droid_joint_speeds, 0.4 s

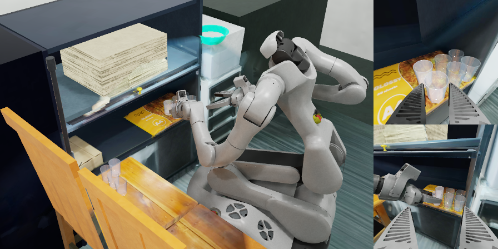R joints -128 3 8 -163 5 -17 7, 336 -252 167, 92 2 -38, 2 -100 -1, 119. L joints 28 10 49 -103 -24 52 -1, 527 -245 67, 49 -68 -54, -81 -58 0, 57. Camera -221 1463 1256, 31 -76 -56, -93 -38 0

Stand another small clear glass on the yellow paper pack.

[0.00, 0.00, 0.00, 0.00, 0.00, 0.00, 0.00, 0.01, 0.16, 0.21, -0.18, -0.59, -0.11, 0.34, 0.04, 0.53]
